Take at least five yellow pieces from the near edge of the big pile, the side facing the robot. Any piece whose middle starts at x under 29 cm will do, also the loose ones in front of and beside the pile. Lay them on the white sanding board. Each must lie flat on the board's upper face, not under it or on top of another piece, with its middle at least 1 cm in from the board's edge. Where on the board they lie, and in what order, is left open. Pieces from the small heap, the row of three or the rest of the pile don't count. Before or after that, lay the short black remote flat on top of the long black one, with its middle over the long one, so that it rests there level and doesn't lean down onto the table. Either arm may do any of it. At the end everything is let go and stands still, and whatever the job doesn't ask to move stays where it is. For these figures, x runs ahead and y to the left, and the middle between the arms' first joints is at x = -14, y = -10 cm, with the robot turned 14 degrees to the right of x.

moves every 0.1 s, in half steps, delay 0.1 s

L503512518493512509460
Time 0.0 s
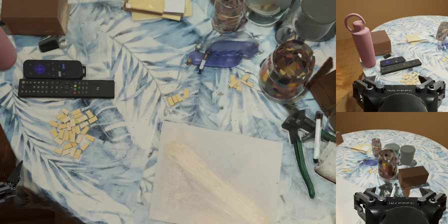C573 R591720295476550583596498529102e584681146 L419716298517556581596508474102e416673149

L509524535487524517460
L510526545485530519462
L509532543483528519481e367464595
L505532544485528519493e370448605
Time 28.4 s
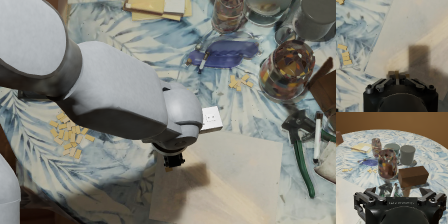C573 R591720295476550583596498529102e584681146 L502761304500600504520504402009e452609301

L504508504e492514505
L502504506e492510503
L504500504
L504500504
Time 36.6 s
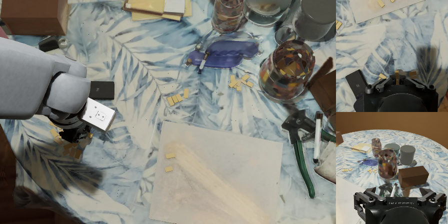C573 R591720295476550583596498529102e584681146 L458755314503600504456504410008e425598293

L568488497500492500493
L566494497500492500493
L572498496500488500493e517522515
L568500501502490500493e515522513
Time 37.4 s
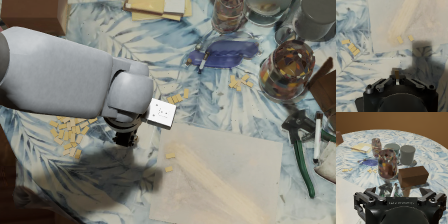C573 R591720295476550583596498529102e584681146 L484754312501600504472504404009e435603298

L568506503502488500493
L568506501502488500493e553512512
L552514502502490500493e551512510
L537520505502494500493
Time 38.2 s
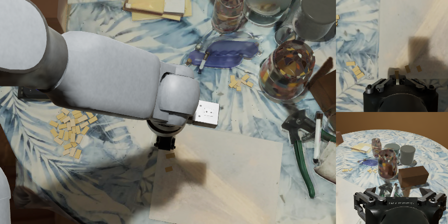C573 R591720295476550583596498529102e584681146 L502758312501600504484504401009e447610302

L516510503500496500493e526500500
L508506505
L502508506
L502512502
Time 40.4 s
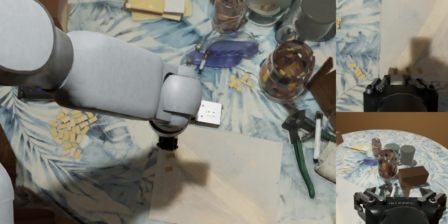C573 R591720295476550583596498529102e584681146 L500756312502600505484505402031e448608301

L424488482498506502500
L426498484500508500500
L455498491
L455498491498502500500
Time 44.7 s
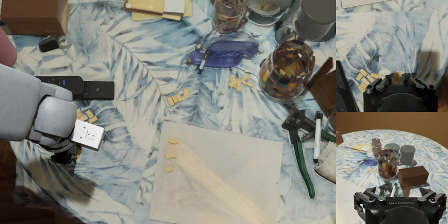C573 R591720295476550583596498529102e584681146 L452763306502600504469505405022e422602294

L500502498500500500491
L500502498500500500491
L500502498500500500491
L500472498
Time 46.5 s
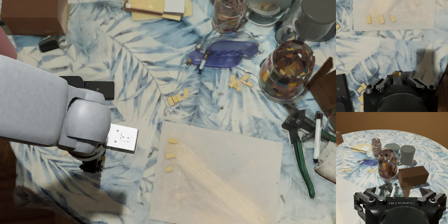C573 R591720295476550583596498529102e584681146 L468754300501600504483504402019e426598293

L572500474500490500490
L570500474500490500490
L572502474502488498490
L572504474502488498490e555512514
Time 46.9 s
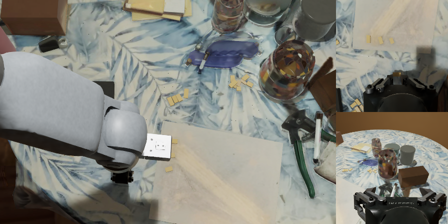C573 R591720295476550583596498529102e584681146 L482754295500600504493504400019e435600297

L570504474500490500490e565508513
L545500488
L532512495500494498490
L532520493500492498490
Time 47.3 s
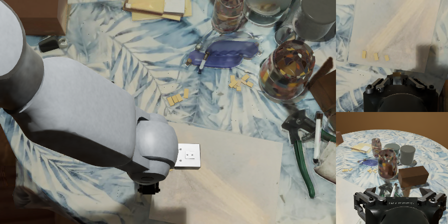C573 R591720295476550583596498529102e584681146 L492755290500600504500504400019e444603299

L533522491500492500490e533524509
L530516494e531518508
L524514498502496500490
L520512498
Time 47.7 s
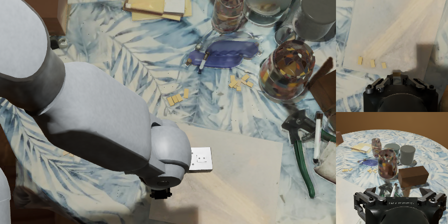C573 R591720295476550583596498529102e584681146 L497758289500600504505504400019e448607301

L516508499502498498490
L514506499502498498490
L510504497
L508506499
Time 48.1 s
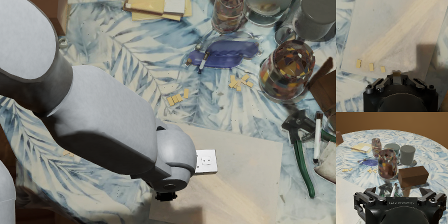C573 R591720295476550583596498529102e584681146 L499760288500600505507505400019e450610302

L506510502
L504512502
L502510504
L502506504
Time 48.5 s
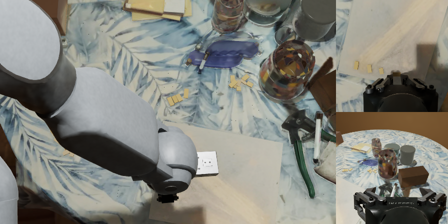C573 R591720295476550583596498529102e584681146 L500762287500600504507504400019e450611302

L502502504
hold
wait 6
L502500502500500500514
L502500502500500500507
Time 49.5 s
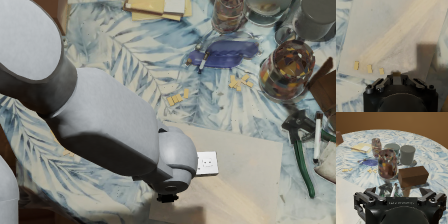C573 R591720295476550583596498529102e584681146 L500762288500600504506504400019e451612302

L502500502500500500505
L500500506
L500500506
L503500508
L503488508
L500476506
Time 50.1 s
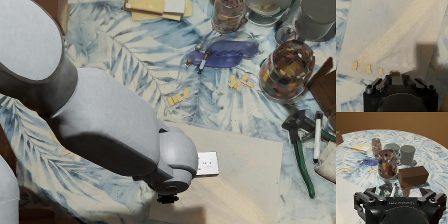C573 R591720295476550583596498529102e584681146 L500762287500600504506504400025e450611302

L469460512500492500500
L433450515498484500500
L419466520500482502500
L425486516498486500500
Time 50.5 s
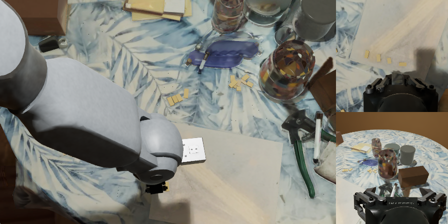C573 R591720295476550583596498529102e584681146 L492754292500600505513505401025e442604299

L433496513498488500500
L431496519500486500500e471470482
L433498515498486500500e480468481
L429498518498488502500
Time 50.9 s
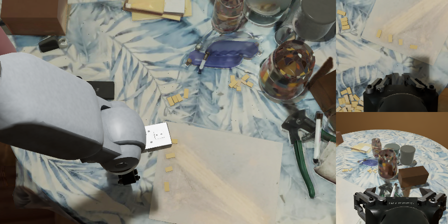C573 R591720295476550583596498529102e584681146 L478753296500600505523505403025e432599296

L431498519500488500500
L431498521500486500500
L431498519500486500500e481480483
L433500521500486500500e489480487
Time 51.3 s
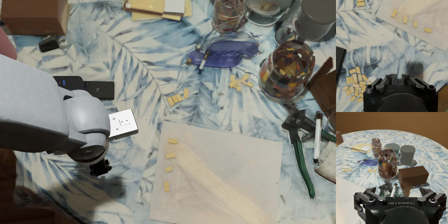C573 R591720295476550583596498529102e584681146 L464753300500600504531504405025e425596292

L431502521500488502500
L437502521500488502500
L461500513500492500500
L473508510500494500500
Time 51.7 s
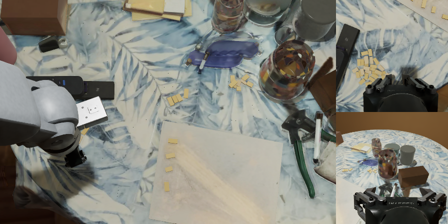C573 R591720295476550583596498529102e584681146 L452754304499600505538505408025e422594290

L474516506498494500500e500508504
L474518506e500508506
L478514506500496500500
L484510503
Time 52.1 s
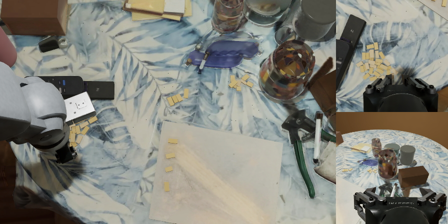C573 R591720295476550583596498529102e584681146 L447756306499600504541505409025e421595290

L486508501
L490506501
L490508501498496500500
L490508499
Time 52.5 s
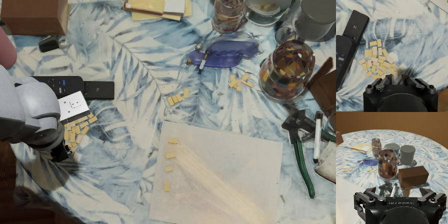C573 R591720295476550583596498529102e584681146 L444758307499600505542505409025e420596290

L490506501
L492504499
L496502498
L500502496
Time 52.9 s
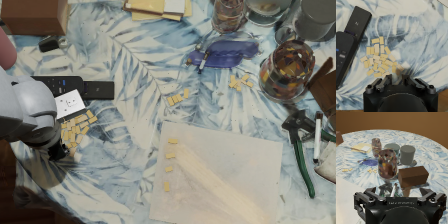C573 R591720295476550583596498529102e584681146 L442759308498600505543505410025e419597291

L500502496
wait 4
L502506498
L502510496
L502508500
L502506504
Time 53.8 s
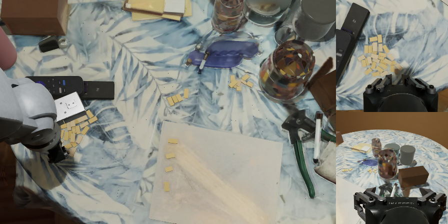C573 R591720295476550583596498529102e584681146 L442760306498600504543504410025e419598291

L502508504
L502508502
L502508502
L502506504
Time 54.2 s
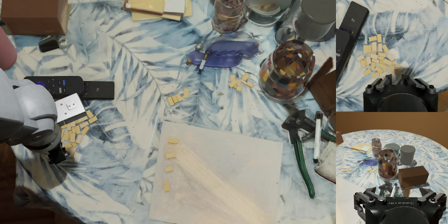C573 R591720295476550583596498529102e584681146 L442762306498600504543504410025e419600292

L502506504
L502502504
L502502504
L502502504
L502502504
L502502504
L502502504
L502502504
L502502504
L502502504
L502502504
L502502504
L502502504
L502502504
L502502504502500500476
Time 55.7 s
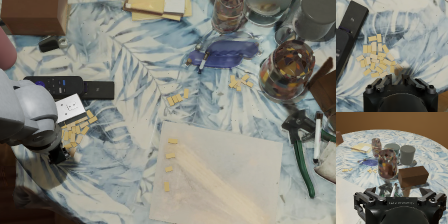C573 R591720295476550583596498529102e584681146 L442763306498600504543504410025e419600292

L502502504502500500476
L504502500500500498485
L502500500500500500493
L502500500500500500493
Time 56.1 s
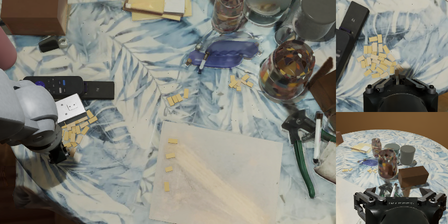C573 R591720295476550583596498529102e584681146 L442763307499600504543504410009e419600292

L500500500500500500493
L500472500
L500442500
L498454502
L498486496
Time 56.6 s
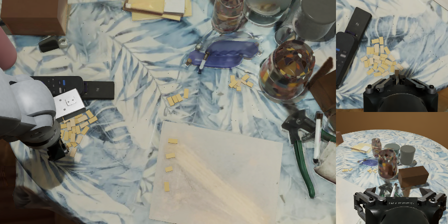C573 R591720295476550583596498529102e584681146 L443757308499600505543505410009e419596290

L496500494
L498500496
hold
hold
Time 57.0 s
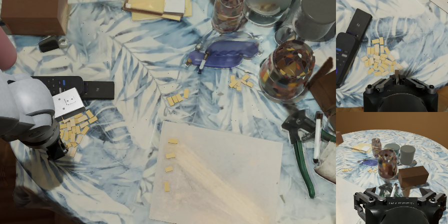C573 R591720295476550583596498529102e584681146 L443756307499600504543504410009e418594289

hold
hold
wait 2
L525494488
L552488476
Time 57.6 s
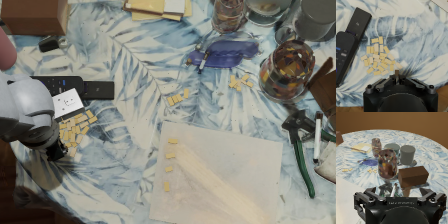C573 R591720295476550583596498529102e584681146 L443756307498600504544504410009e419594289

L570486468
L568492467
L567498465
L567500463
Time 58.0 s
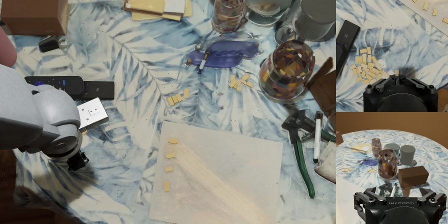C573 R591720295476550583596498529102e584681146 L455754301498600505544505410009e423594290

L567500465
L569500464
L569500464
L567500465
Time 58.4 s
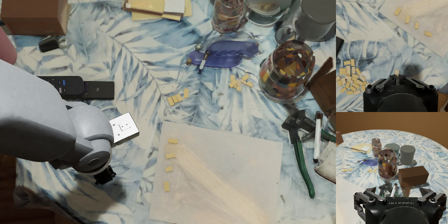C573 R591720295476550583596498529102e584681146 L468754294498600504544505410009e430596294

L567500465
L567500465
L570502466e518536519
L572504466e512546519
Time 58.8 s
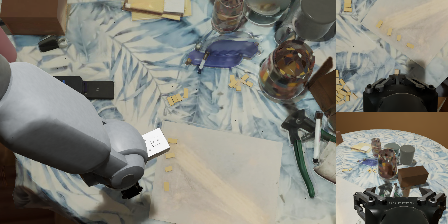C573 R591720295476550583596498529102e584681146 L480754288498600504544505410009e438599297

L567506465
L543502481
L533512489
L531520492e499548514
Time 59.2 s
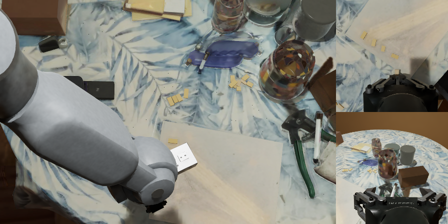C573 R591720295476550583596498529102e584681146 L490755282498600504543504410009e441606300

L533522485e493558515
L527518490
L523514492
L520512494
